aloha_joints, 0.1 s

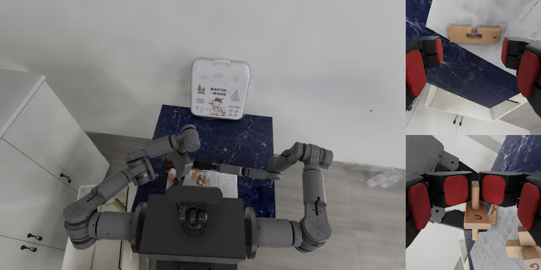R joints -8 79 96 76 -92 -76 72, 405 48 138, 20 96 -18, 37 -24 -90, 1. L joints -148 -114 157 -60 -51 120 -17, 347 169 44, -15 26 -95, -88 -48 1, 106. Camera -156 -29 1333, 54 2 -84, 4 -100 1
[-2.591, -1.998, 2.747, -1.055, -0.889, 2.094, -0.303, 1.00, -0.143, 1.379, 1.680, 1.318, -1.600, -1.318, 1.253, 0.01]

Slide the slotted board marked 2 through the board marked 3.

[-2.584, -2.015, 2.735, -1.051, -0.870, 2.104, -0.303, 1.00, -0.132, 1.397, 1.636, 1.326, -1.565, -1.356, 0.911, 0.00]
